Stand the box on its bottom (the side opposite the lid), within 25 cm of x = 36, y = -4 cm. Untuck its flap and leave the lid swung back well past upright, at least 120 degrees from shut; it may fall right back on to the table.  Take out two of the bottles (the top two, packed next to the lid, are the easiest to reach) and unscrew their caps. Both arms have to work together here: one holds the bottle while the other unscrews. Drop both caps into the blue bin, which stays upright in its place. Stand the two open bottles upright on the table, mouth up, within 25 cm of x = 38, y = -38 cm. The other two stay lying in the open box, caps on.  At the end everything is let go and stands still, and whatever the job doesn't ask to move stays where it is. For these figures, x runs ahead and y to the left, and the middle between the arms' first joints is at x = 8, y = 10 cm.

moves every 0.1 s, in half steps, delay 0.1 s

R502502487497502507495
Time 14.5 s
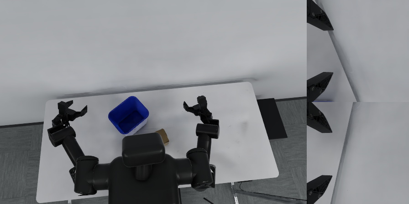C569 R564822380474559576594498533103e561780248 L373819372528556578594501466103e408779254

R501504474495502515500
R506510445487506529484e518492468
R511516421480510540486e523488456
R523518407476512542477
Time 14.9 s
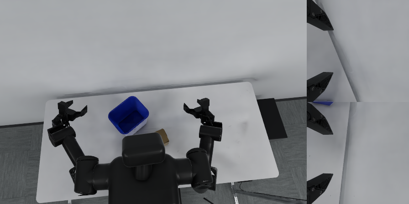C569 R563823372465559573594517531094e562779245 L373819372528556578594501466103e408779254

R518516403477512547483
R519516404478514548476
R519518404478514548482e518482456
R518520403478512548475e527478456
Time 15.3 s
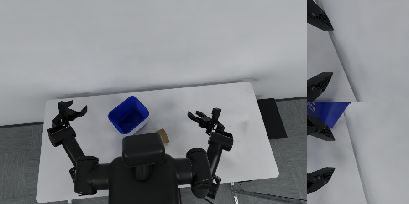C569 R564825353450554567582553519068e563777237 L373819372528556578594501466103e408779254

R525526398476512545482
R514522403476512545477
R509520406476512545484
R496518409477512544480e518478461
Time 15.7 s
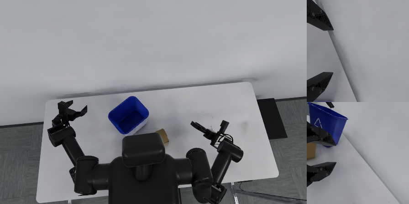C569 R566828334437545563559580502041e566774230 L373819372528556578594501466103e408779254

R487516412481510542486e518474456
R471522410479508536485
R454518416482508532491
R430510426487506529493
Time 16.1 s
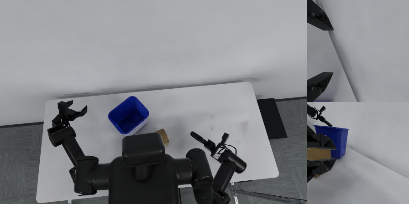C569 R560831315429532563531594486020e566770221 L373819372528556578594501466103e408779254

R411510430488506526500e464478444
R399504437490504522500e460474442
R399512433487502517500
R422504456492502514500
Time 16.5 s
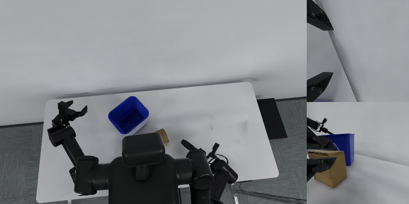C569 R544832304427526563516596479017e560767213 L373819372528556578594501466103e408779254

R449500473496502509500e490480471
R477502486e508484481
R491506485
R500502496
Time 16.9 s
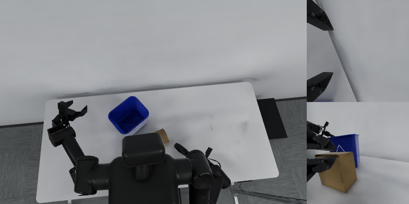C569 R535832299426523563511597477017e556764208 L373819372528556578594501466103e408779254

hold
hold
R486502497
R475504497
R441506496500504500500
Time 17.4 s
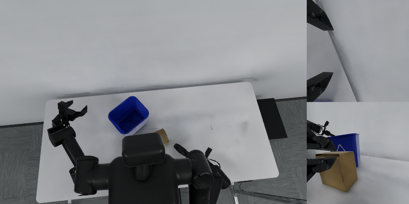C569 R534833299426524563511597476017e555763207 L373819372528556578594501466103e408779254

R416506492500506500500e498464462
R402510480498502501500
R404510483500502500500
R431502497e501484486
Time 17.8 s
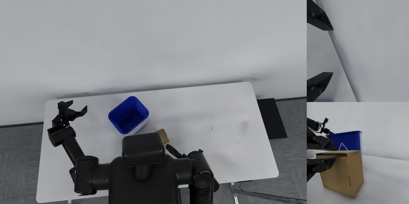C569 R518835298429525566512597477017e554759202 L373819372528556578594501466103e408779254

R454498502e513492494
R474500507
R475498508
R483496510e523498503
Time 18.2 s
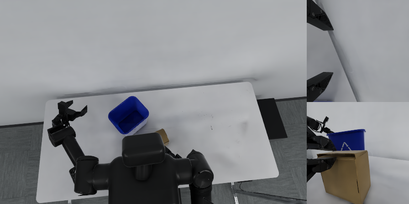C569 R510835298429524566511596476017e554757201 L373819372528556578594501466103e408779254

R487496510e534496503
R490494499
R492486498
R492476507
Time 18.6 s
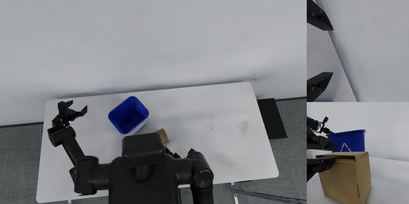C569 R507834300429524567511597477017e558756201 L373819372528556578594501466103e408779254

R492474510e538486498
R490482515e545492505
R481498507
R479500512
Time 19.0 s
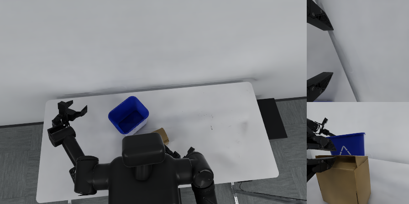C569 R506831302430524567511597476017e563755201 L373819372528556578594501466103e408779254

R484502519e525508518
R491506512493500497483e536498513
R493508497484498493483
R497500499491500496491
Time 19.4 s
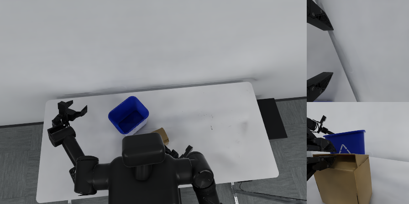C569 R504832304430528566513595472006e567756203 L373819372528556578594501466103e408779254

Re510496501
Re511498503
hold
hold
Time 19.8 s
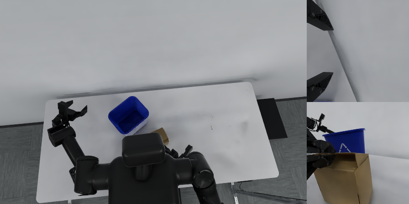C569 R504832304430531565513594470002e568755203 L373819372528556578594501466103e408779254

hold
R505494497
R513490494
R538490501500516500499
R561492508502534499499e495468473
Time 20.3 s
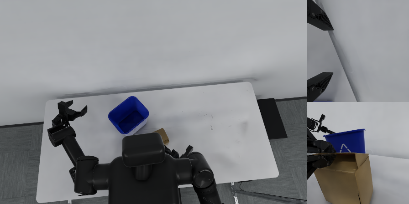C569 R505831304431531566513594469002e569753202 L373819372528556578594501466103e408779254

R570486495500528500499e518458475
R564480475498512501499
R551474446
R537472417
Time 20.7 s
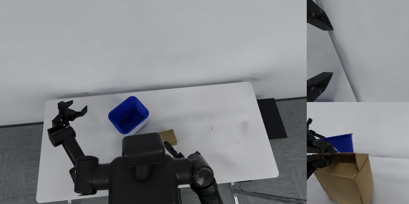C569 R518827301443530576507595468002e571744197 L373819372528556578594501466103e408779254

R526482396e524418469
R526492391495500499499e522424478
R525508390
R526520388
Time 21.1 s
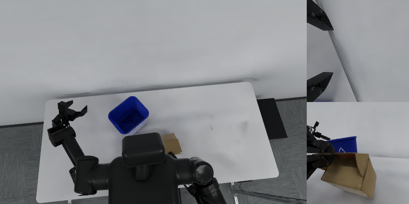C569 R524823282443530577507595469002e574731191 L373819372528556578594501466103e408779254

R525534394
R521540403499500498499
R519548411502500499499
R519554419503500501499
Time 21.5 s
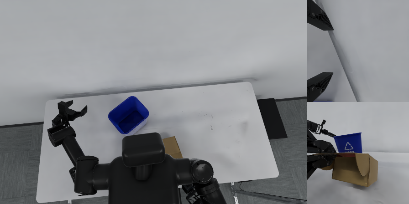C569 R529830259443530576508595469002e573728190 L373819372528556578594501466103e408779254

R516552434507500503499e496550516
R513550448509502504499e494558520
R498544478508508502499
R486538504507514500499
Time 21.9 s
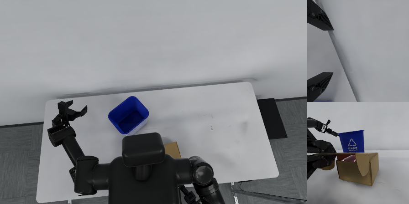C569 R532839247443525578506596473002e570735191 L373819372528556578594501466103e408779254

R466514548502522499499
R455496581497528499499
R452480594500532500499e465496488
R454482591498530501499e468500494
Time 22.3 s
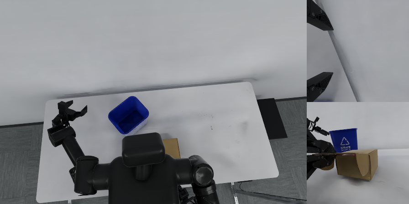C569 R526842257457527587503596472002e561740190 L373819372528556578594501466103e408779254

R458484565499518503499
R472486547501514502499
R491494524500508500499e504506502
R498494513e515506505
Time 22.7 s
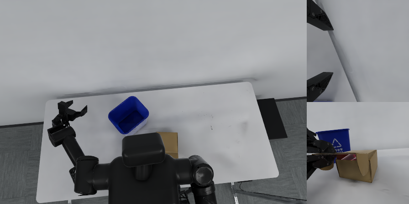C569 R519840268469528591498595470002e556740189 L373819372528556578594501466103e408779254

R499498505
R499498505
R499498505
R499498505
R500498504
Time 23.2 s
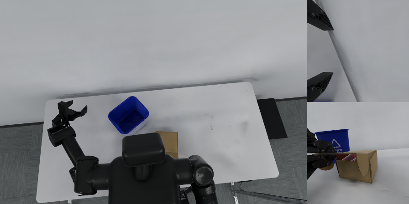C569 R519839269470528591498595470002e557740190 L373819372528556578594501466103e408779254

hold
hold
hold
R500484504
R500468507
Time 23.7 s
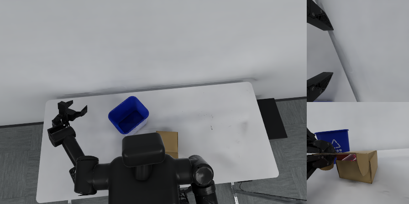C569 R519839270470528591498596470002e558739190 L373819372528556578594501466103e408779254

R501434518e543456490
R501410529e558442491
R499402549
R499408561
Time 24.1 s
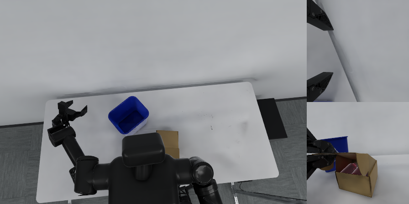C569 R519823278470528591498595470002e566731188 L373819372528556578594501466103e408779254

R503418578
R504426588
R507442601500498500500e531512516
R506454606498500501500e527532521
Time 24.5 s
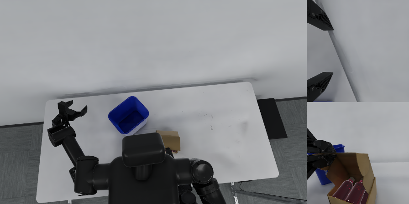C569 R520810293470529591498595469002e570728188 L373819372528556578594501466103e408779254

R505466616489500502500
R505474621478500502500
R506486622469498502500
R505498621463500501499
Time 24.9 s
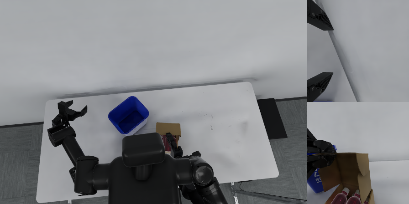C569 R521806316469542585497589455002e574738195 L373819372528556578594501466103e408779254

R505508614457500502499
R504516607454500505499
R503522601453500503499
R501528595453500503499
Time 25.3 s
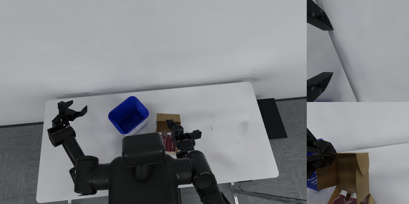C569 R522809337468569565496568426002e572763215 L373819372528556578594501466103e408779254

R500534589453500503499
R500540586453500503499
R501544579454500502499e505520679
R501548572454502502499e514496667
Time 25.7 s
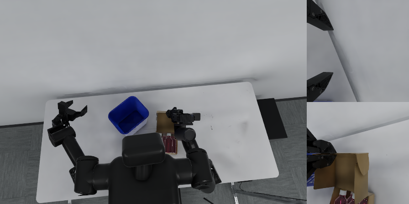C569 R523819352466587535495535406002e567778248 L373819372528556578594501466103e408779254

R505536551468500498499
R506522536481500500499
R503512517490500499525
R502506508497500499525e531484524
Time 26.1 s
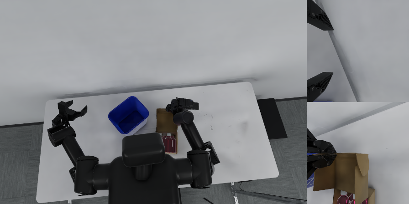C569 R523825361466593515495514401004e568777270 L373819372528556578594501466103e408779254

R497504499500500500519e533486513
R509502499500500496508
R499500498
hold
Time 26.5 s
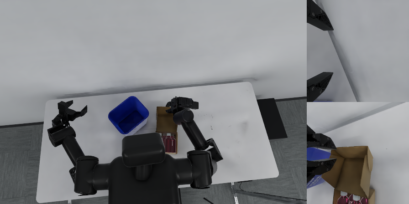C569 R523826361466593515495514401025e571775273 L373819372528556578594501466103e408779254

hold
hold
R505486497500500500510
R509470495500500500509
